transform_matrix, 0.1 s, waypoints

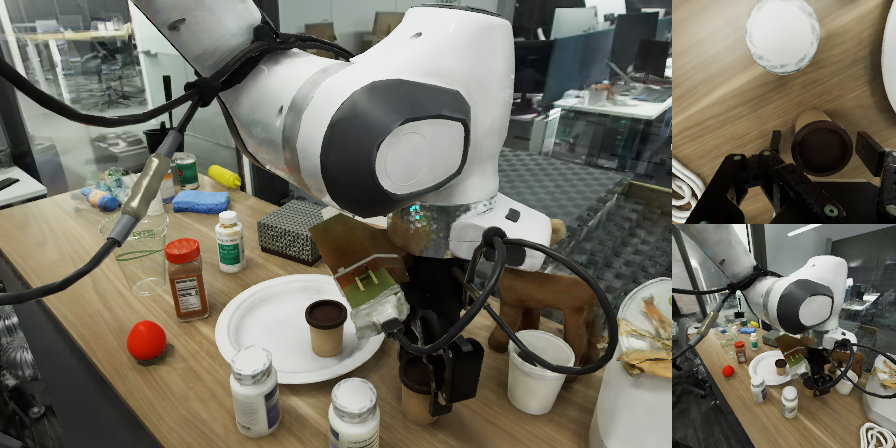R 614 -157 40, -1 0 -100, 50 87 0, 68. Camera 304 -337 392, 65 62 -44, 69 -72 -1
matrix: -0.866 0.499 -0.009 0.614 0.499 0.867 0.002 -0.157 0.009 -0.003 -1.000 0.040; gripper: 0.068

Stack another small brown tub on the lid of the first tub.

matrix: -0.870 0.493 -0.006 0.614 0.493 0.870 0.000 -0.157 0.006 -0.003 -1.000 0.040; gripper: 0.069
